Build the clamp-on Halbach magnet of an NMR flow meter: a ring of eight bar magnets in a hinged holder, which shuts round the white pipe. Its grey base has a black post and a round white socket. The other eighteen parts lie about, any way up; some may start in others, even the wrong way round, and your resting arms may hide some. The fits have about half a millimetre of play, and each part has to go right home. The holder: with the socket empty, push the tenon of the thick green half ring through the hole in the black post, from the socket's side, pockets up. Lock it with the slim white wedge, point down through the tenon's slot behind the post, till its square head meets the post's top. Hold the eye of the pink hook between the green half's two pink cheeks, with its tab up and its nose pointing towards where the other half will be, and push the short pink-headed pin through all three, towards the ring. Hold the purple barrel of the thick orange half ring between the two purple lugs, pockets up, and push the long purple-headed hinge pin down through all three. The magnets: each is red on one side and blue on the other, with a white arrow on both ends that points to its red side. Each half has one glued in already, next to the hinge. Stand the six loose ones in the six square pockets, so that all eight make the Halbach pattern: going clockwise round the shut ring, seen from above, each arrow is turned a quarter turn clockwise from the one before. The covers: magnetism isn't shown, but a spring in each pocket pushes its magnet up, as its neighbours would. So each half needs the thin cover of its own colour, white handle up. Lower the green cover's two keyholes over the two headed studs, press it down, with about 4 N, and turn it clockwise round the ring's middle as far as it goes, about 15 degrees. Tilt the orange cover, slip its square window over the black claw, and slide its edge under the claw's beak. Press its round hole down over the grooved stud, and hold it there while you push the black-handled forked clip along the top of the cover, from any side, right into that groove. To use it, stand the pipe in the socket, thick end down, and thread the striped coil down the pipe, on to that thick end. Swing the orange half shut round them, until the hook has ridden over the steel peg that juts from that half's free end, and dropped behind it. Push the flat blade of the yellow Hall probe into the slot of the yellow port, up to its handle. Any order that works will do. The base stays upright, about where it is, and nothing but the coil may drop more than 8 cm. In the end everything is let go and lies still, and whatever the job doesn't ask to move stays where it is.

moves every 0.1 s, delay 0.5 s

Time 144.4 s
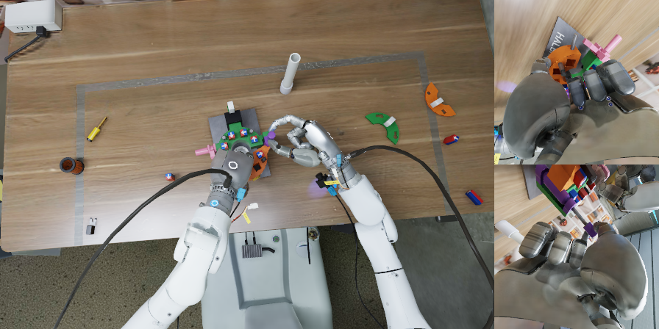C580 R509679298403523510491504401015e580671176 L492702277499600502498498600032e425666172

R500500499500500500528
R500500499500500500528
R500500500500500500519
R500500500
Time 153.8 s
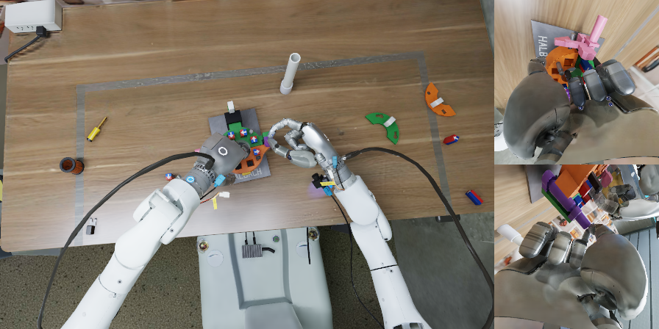C580 R508683298403522511491506401000e579671178 L486702283500600502531498595048e411656181

R500511499
R513503498498500498514 L500488500
R526496496497501498505 L500475500
R526494496 L500472502
R526495495499502499500 L492474503502502501500
R531502493498503498507 L485475502502504502500
R538507492497505497507 L479472504503505503500
R526505494498503498505 L485479504503504502500
R525504494498503498506 L482481504503504503500
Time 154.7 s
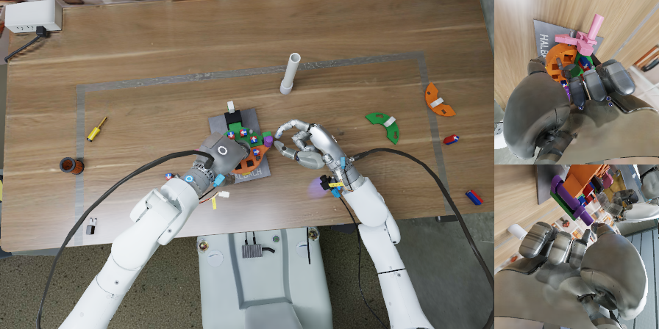C580 R515682297403524511490503401001e583670175 L486695283500600502531498595048e410655182

R530505493498503498506 L480479502502506503500
R538507492497504497500 L474474505503506504500
R527505495498503498500 L479481505503503503500
R526504495498503498505 L480482504503503503500
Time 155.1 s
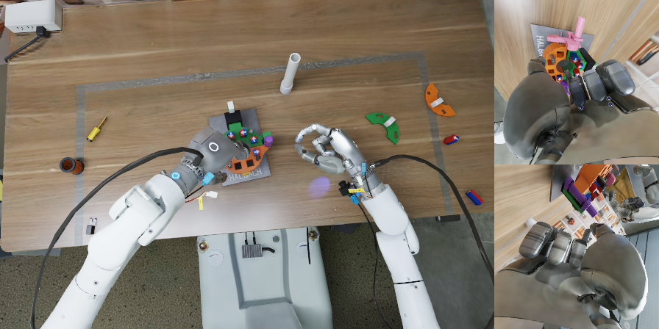C580 R527684294405526514485500401002e588669169 L480687284497600504537497593048e405650183

R530505493497504498505 L479479502502506503500
R538507492497505497500 L473474505503506503500
R526505494498503498500e515492490 L479481506503503503500
R526504494498503498505e515491491 L490491504
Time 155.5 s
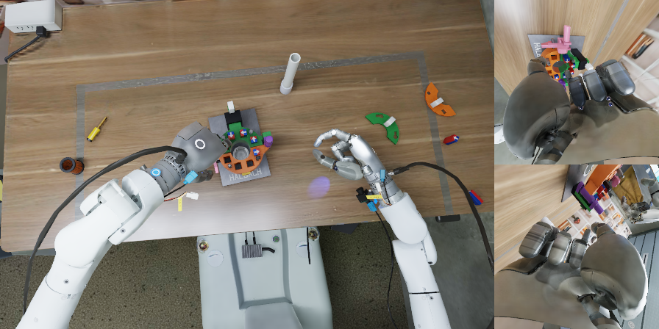C580 R538685291406529518481497402006e592667163 L472679284494600508544496590048e400645185

R530505493497503497505 L499498501
R536507491496504497500
R526504495498503498500
R526505494498503498505
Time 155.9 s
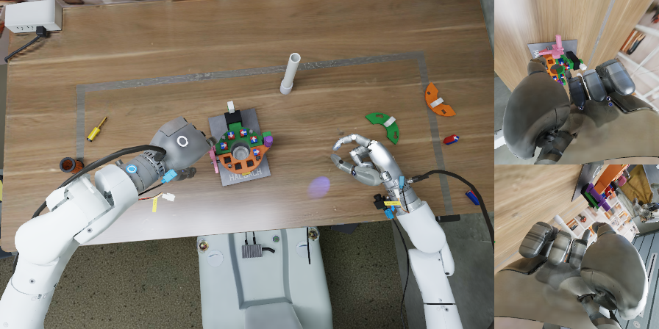C580 R550687289408532521476494403010e596665159 L464671285491599511550495586048e396640186

R531506493498503498505
R538507492497505497500
R527505494498503498500
R526505494497503498505
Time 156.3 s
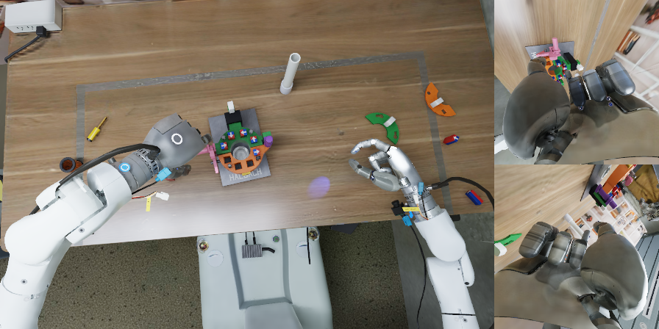C580 R561689286410536524471491405014e601662155 L464671285491599511551495586048e396638186

R531505494497504498505
R538506492497505497500
R527505494498503498500
R527505494498503498500
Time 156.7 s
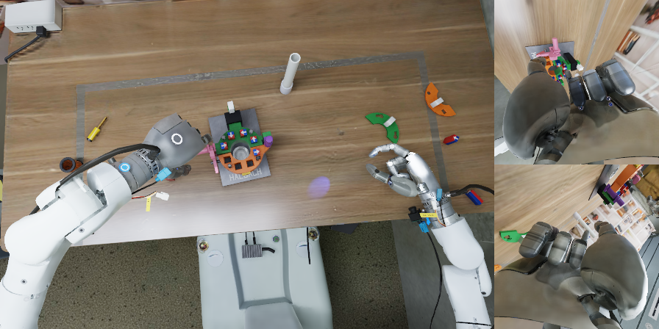C580 R572691284412538527467489406018e603659152 L464671285491599511551495586048e396638186

R531505493497503497500
R538506492497504497500
R527505494498503498500
R526506493498504497506
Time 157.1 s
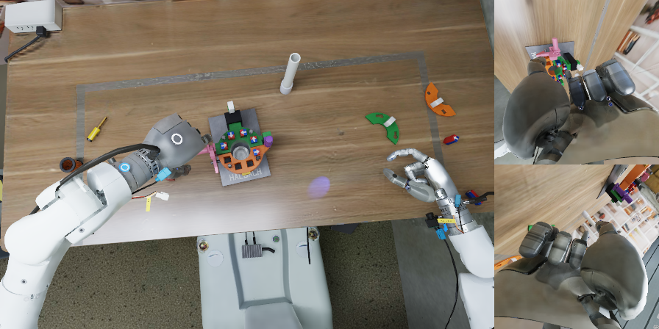C580 R585693281414542530461487409022e606656149 L464671285491599511551495586048e396638186

R530506492497504496506
R538507491496505496500
R527505494497504497500
R526506492498504496500
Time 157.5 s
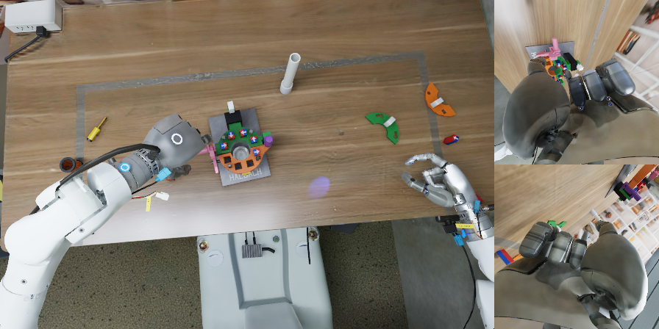C580 R596695278417545532457485411022e609654147 L464671285491599511551495586048e396638186

R530506490498505495500
R538507489497506494500e509488492
R527505493497504495500e508490495
R526506491497504494505
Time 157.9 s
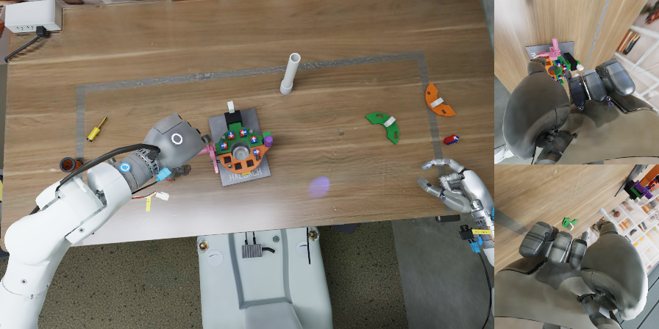C580 R608697275421550535452483414026e611651145 L464671285491599511551495586048e396638186

R529508489497505493505
R536508487497507492500
R525506491498505494500
R524506490497505493500
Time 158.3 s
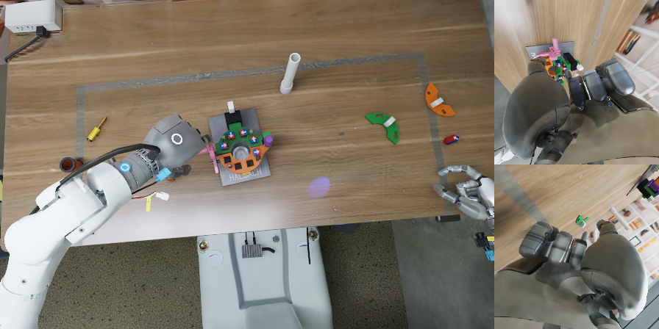C580 R619699271427557538445484418026e613648142 L464671285490599511551495586048e396638186

R529508487497506490500
R535508484497508489500
R521505490498505494500
R519504491498505493500
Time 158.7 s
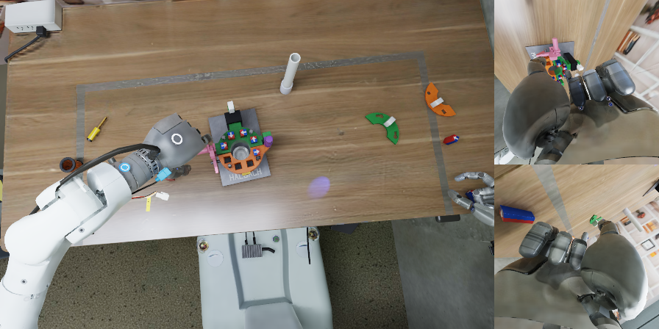C580 R630702267435565540438486423030e614645139 L464671285490599511551495586048e396638186

R525506489497506490500
R529507486496507490500
R519504491498504494500
R515503493499503495500
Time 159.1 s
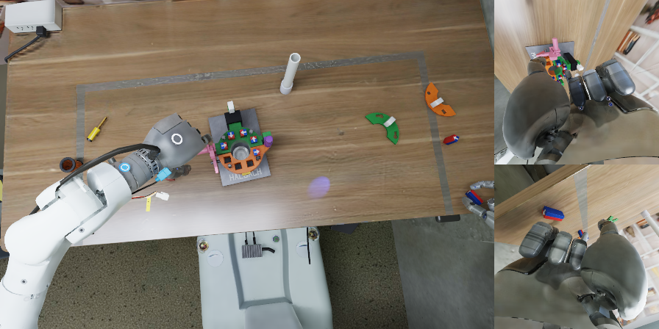C580 R640705262446573542431490429030e614643134 L464671285490599511551495586048e396638186

R515504493499503494500
R516505493498504494500
R512503495499503496500
R509502496499502497500
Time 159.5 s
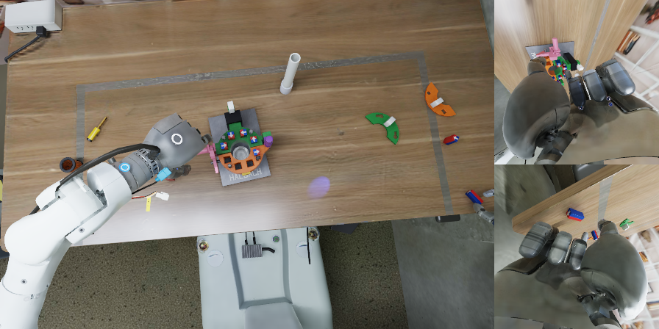C580 R649707258458580542425495434030e613641132 L464671285490599511551495586048e396638186

R508502496499502497500
R508502496499502497500
R507501497499501497500
R507501497499501497500
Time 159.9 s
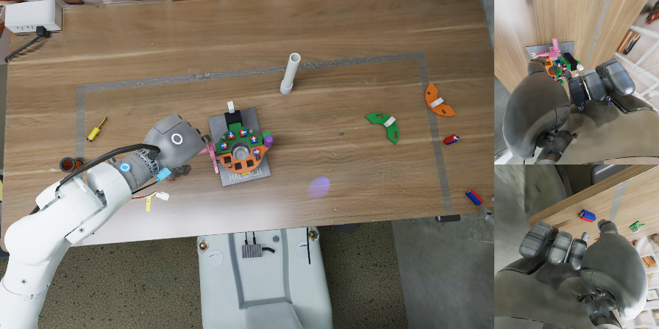C580 R654709256465584542422500437030e613641130 L464671285490599511551495586048e396638186

R507501497
R504501499
R502501500
hold
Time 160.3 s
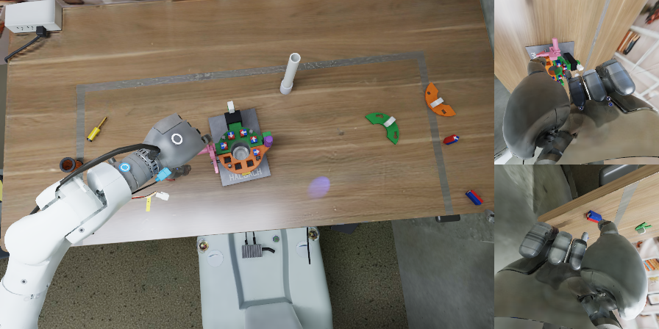C580 R657710254470586542420501439030e613640129 L464671285490599511551495586048e396638186

hold
hold
R496508506
R492516510
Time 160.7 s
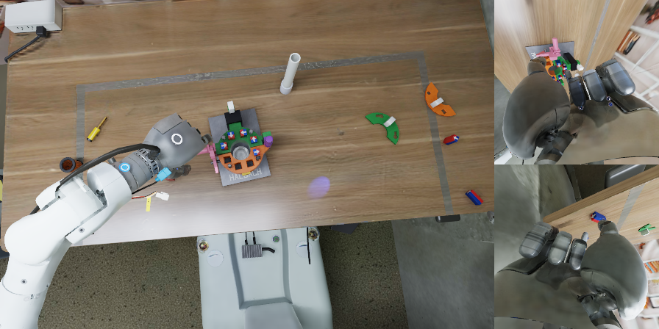C580 R659710253472586541420502440030e613640129 L464671285490599511551495586048e396638186

R489519511500499499500
R492515508
R494512506
R495510505
R496509504
R497508503
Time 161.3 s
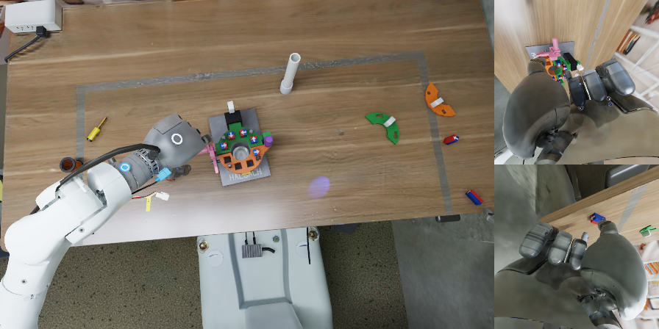C580 R658714255473587542420504440030e613642131 L464671285490599511551495586048e396638186

R497508503
R497506502
R498504502
R498504502
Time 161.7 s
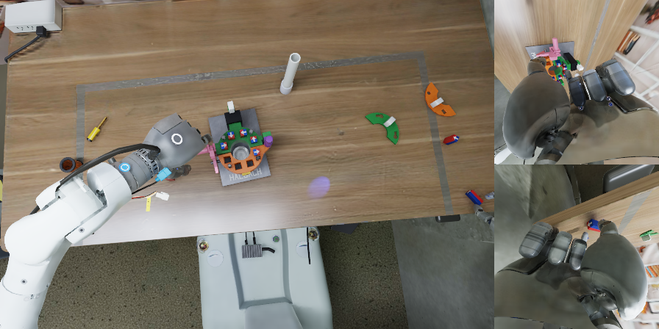C580 R656718258473587542420504440030e612644134 L464671285490599511551495586048e396638186

R498504502
R498503501
R498503500500500500489
R498504500500500500489
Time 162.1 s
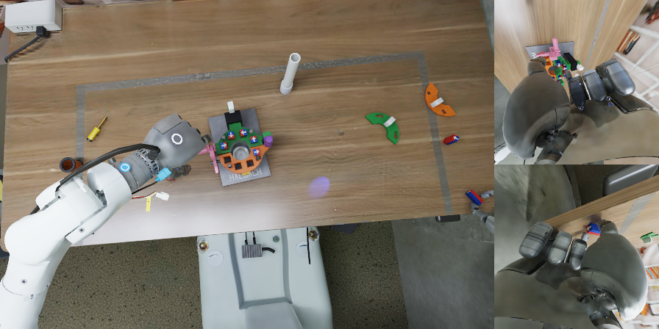C580 R655720259473587542420504440030e612645135 L464671285490599511551495586048e396638186

R499504499500500501474
R500503498500500501480
R500503498499500500488
R500503498499500500488
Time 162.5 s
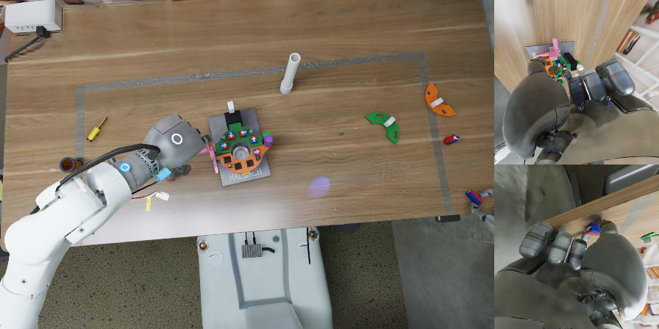C580 R655721260473587542420505440028e612646136 L464671285490599511551495586048e396638186

R499503498499500500488
R499503498
R499502499
R499502499
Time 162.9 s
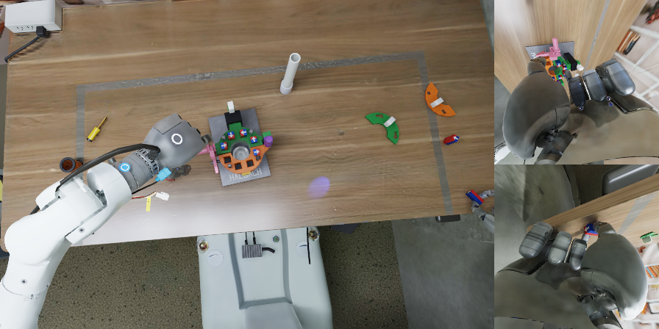C580 R655721260473586543420505440014e612646136 L464671285490599511551495586048e396638186

R499502499
R500502499
R500502499
R500502499
R499502499
R496489499500498498490
R492477500499495495490
R486474502500490490490
R482474507502487486490
R477479507501486485490
R475481507501486485490
R471482509502485485490
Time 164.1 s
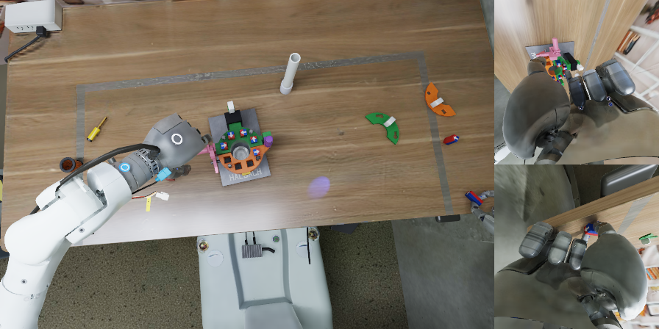C580 R653720258474588539422504437014e613644134 L464671285490599511551495586048e396638186

R467485509501486485490
R463487510501487485490
R460487511502487486490
R472490509502491492490
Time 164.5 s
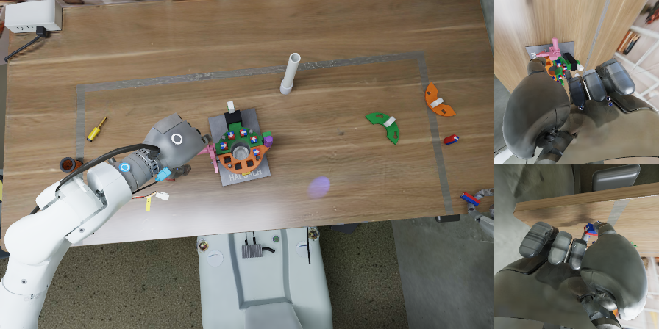C580 R645713259486593534438518424014e615639131 L464671285490599511551495586048e396638186

R472491508502491492490
R468492509502490488490
R468491509502491491490
R467492508502492492490
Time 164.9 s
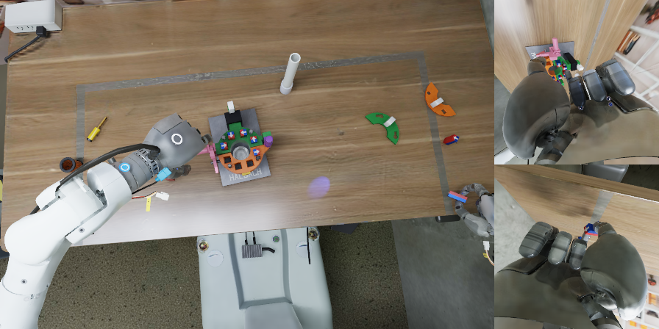C580 R633710262501595532459529414014e617635129 L464671285490599511551495586048e396638186

R467493508502491488490
R466493508502491491490
R465493509501491492490
R465494509501491489490
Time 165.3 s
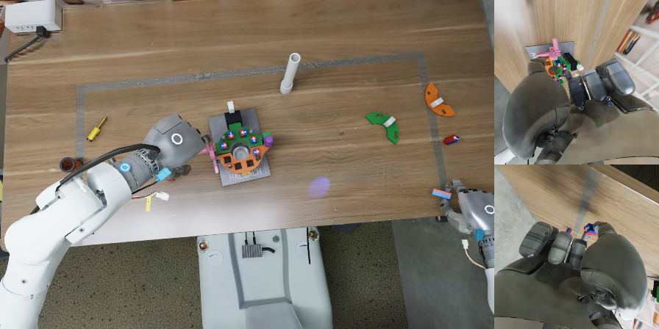C580 R622709264510594533473534410014e618634129 L464671285490599511551495586048e396638186

R466492509502491491490
R464493509502491491490
R463493510502490489490
R464493509502491492490
